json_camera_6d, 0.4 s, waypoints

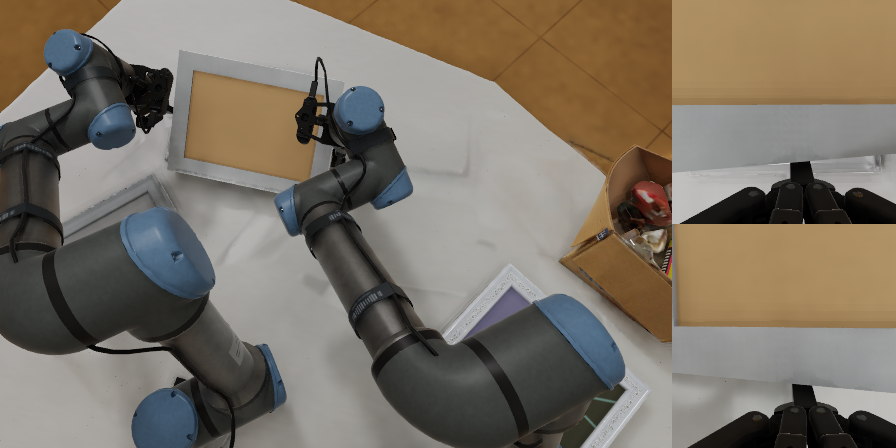R 7 -171 1114, -11 2 99, 21 -98 5, 1. L -366 -251 1141, 24 9 97, -21 98 -4, 1. Camera 1148, 0 -31 -95
{"right": {"position": [0.007, -0.171, 1.114], "rotation": [-0.972, -0.212, -0.098, 0.208, -0.977, 0.047], "gripper": 0.001}, "left": {"position": [-0.366, -0.251, 1.141], "rotation": [0.948, 0.197, -0.250, -0.214, 0.976, -0.042], "gripper": 0.001}}

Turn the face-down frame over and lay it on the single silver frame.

{"right": {"position": [0.012, -0.152, 1.093], "rotation": [-0.976, -0.191, -0.107, 0.205, -0.970, -0.134], "gripper": 0.000}, "left": {"position": [-0.351, -0.235, 1.123], "rotation": [0.936, 0.244, -0.254, -0.214, 0.967, 0.139], "gripper": 0.000}}
